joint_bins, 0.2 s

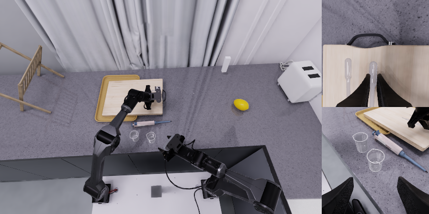R joints 53 55 -31 -15 15 15, 191 -61 107, 52 64 -57, 77 -63 0, 72. L joints -29 129 -123 -8 54 70, 504 -4 64, 46 -35 -81, -87 0 -50, 10. Camera -100 -40 950, 52 -1 -86, -4 -100 -1

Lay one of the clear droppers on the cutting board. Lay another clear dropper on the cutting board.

128 128 128 128 128 128 184 128 128 128 128 128 128 31
